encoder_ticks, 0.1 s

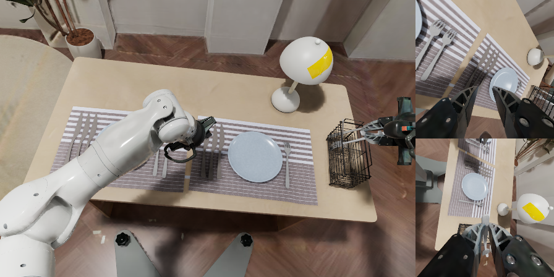R joints 11 -11 5 -79 15 -6 80, 473 -430 322, 42 26 -87, 90 4 44, 12. L joints 27 -69 -27 -79 -151 11 73, 519 -32 141, 25 -38 -89, 43 -78 45, 28. Camera 148 9 849, 48 -7 -88, 1 -100 9
2175,1926,2100,1155,2213,1979,2959,12,2351,1264,1743,1151,327,2174,2876,28

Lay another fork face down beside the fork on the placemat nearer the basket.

2150,2006,2086,1046,2189,1893,2906,0,2342,1241,1731,1180,285,2131,2863,28
